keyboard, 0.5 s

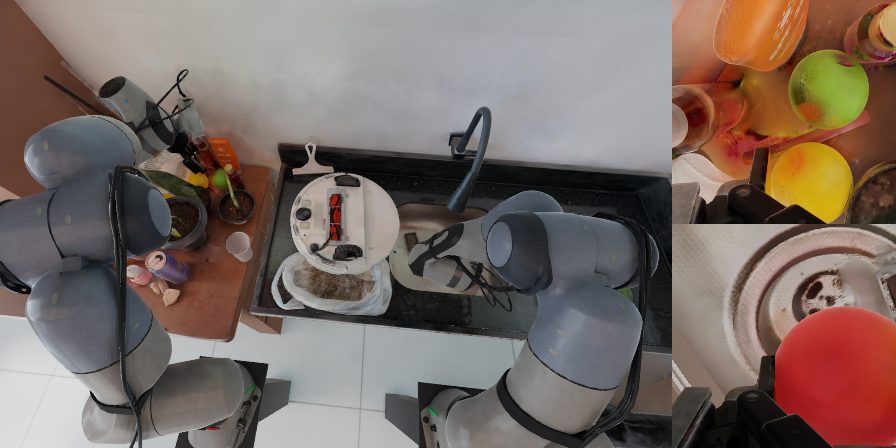R 365 1062 388, 2 98 19, -96 -3 27, 68. L -440 816 627, 16 97 16, 47 6 -88, 87. Camera 949, 0 90 44, 100 0 0

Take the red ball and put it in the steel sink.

R> w1 x13
